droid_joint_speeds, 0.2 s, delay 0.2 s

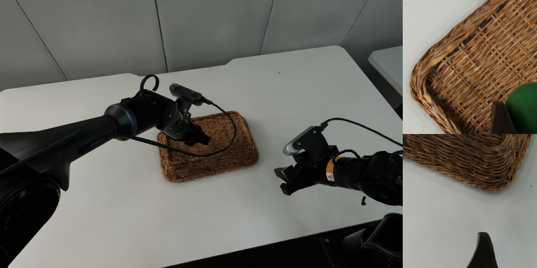R joints 29 58 -14 -15 15 15, 204 -215 133, 52 24 -82, 42 -91 0, 57. L joints -40 112 -75 1 33 -2, 350 16 121, 30 -26 -92, -64 -77 1, 44. Camera 2 44 663, 53 -10 -84, -19 -98 0

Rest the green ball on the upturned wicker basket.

[0.00, 0.00, 0.00, 0.00, 0.00, 0.00, 0.43, -0.08, 0.21, -0.22, 0.02, 0.06, -0.03, 0.67]
